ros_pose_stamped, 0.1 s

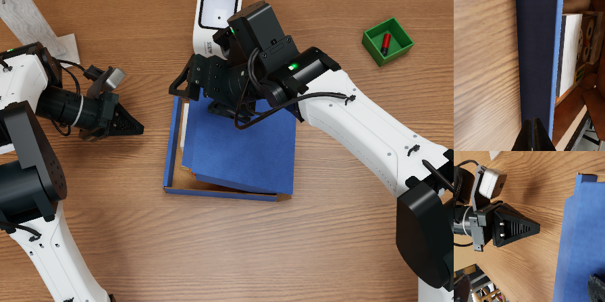R 378 115 174, 11 75 -65, -4 -65 -76, 83. L 370 233 64, -8 -78 -62, -7 -61 79, 0. Camera 35 39 905, 32 3 -95, -1 -100 -4
right_pose: {position: {x: 0.3782, y: 0.1154, z: 0.1741}, orientation: {x: -0.907, y: 0.040, z: -0.044, w: 0.417}}
right_gripper: {position: 0.0833}
left_pose: {position: {x: 0.3696, y: 0.2334, z: 0.0643}, orientation: {x: 0.898, y: -0.048, z: -0.021, w: 0.438}}
left_gripper: {position: 0.0000}

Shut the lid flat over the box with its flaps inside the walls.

right_pose: {position: {x: 0.3728, y: 0.1181, z: 0.1429}, orientation: {x: -0.917, y: 0.050, z: -0.021, w: 0.395}}
right_gripper: {position: 0.0839}
left_pose: {position: {x: 0.3693, y: 0.2329, z: 0.0644}, orientation: {x: 0.897, y: -0.048, z: -0.023, w: 0.439}}
